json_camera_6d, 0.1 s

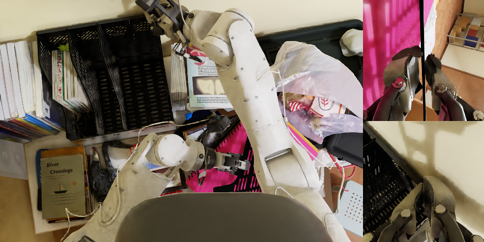R -85 -265 831, -75 -38 54, 54 -82 17, 0. L 174 122 927, 88 20 43, 46 -10 -88, 3. Camera 1070, 0 -21 -98
{"right": {"position": [-0.085, -0.265, 0.831], "rotation": [-0.378, -0.423, -0.823, 0.543, -0.822, 0.173], "gripper": 0.000}, "left": {"position": [0.174, 0.122, 0.927], "rotation": [0.131, -0.975, 0.179, 0.458, -0.101, -0.883], "gripper": 0.003}}

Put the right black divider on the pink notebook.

{"right": {"position": [-0.085, -0.264, 0.834], "rotation": [-0.384, -0.425, -0.820, 0.542, -0.823, 0.173], "gripper": 0.000}, "left": {"position": [0.175, 0.121, 0.927], "rotation": [0.129, -0.975, 0.180, 0.447, -0.105, -0.888], "gripper": 0.020}}
